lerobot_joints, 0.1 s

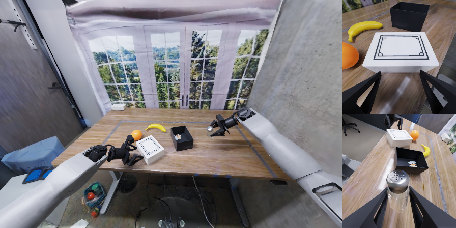R joints -46 -40 33 77 -12 -2 85, 679 -187 133, 1 80 -60, 95 18 26, 46. L joints 14 59 -23 -104 41 31 34, 593 256 45, 49 -67 -56, -80 -60 1, 89. Torso joints -345. Base. Camera 153 62 574, 86 0 -51, 0 -100 0
{"right_j1.pos": -45.8, "right_j2.pos": -39.5, "right_j3.pos": 32.5, "right_j4.pos": 76.9, "right_j5.pos": -11.5, "right_j6.pos": -1.8, "right_j7.pos": 85.4, "right_grip.pos": 52, "left_j1.pos": 13.8, "left_j2.pos": 59.4, "left_j3.pos": -23.0, "left_j4.pos": -104.5, "left_j5.pos": 41.3, "left_j6.pos": 30.6, "left_j7.pos": 34.3, "left_grip.pos": 99, "t1.pos": -345.0, "forward.pos": 0.0, "left.pos": 0.0, "turn_left.pos": 0.0}

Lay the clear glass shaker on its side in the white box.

{"right_j1.pos": -50.9, "right_j2.pos": -39.2, "right_j3.pos": 38.9, "right_j4.pos": 76.2, "right_j5.pos": -9.8, "right_j6.pos": 1.5, "right_j7.pos": 87.7, "right_grip.pos": 44, "left_j1.pos": 13.8, "left_j2.pos": 59.4, "left_j3.pos": -23.0, "left_j4.pos": -104.5, "left_j5.pos": 41.3, "left_j6.pos": 30.6, "left_j7.pos": 34.3, "left_grip.pos": 99, "t1.pos": -345.0, "forward.pos": 0.0, "left.pos": 0.0, "turn_left.pos": 0.0}
